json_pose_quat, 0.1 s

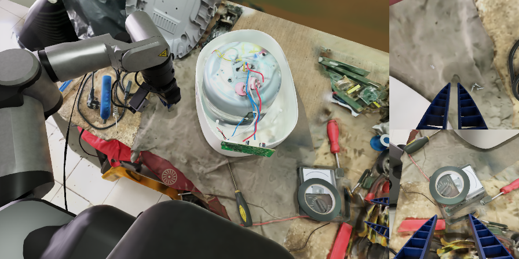R 309 -416 133, 5 57 -82, 100 -9 0, 54. L 410 219 50, -9 -10 -99, 28 95 -12, 12. Camera 134 4 769, 30 13 -95, 39 -92 0
{"right": {"position": [0.309, -0.416, 0.133], "rotation": [0.205, -0.704, -0.642, -0.222], "gripper": 0.054}, "left": {"position": [0.410, 0.219, 0.050], "rotation": [0.039, -0.146, -0.987, 0.054], "gripper": 0.012}}

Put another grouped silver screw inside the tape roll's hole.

{"right": {"gripper": 0.055}, "left": {"position": [0.442, 0.237, 0.047], "rotation": [0.012, -0.256, -0.967, 0.015], "gripper": 0.011}}
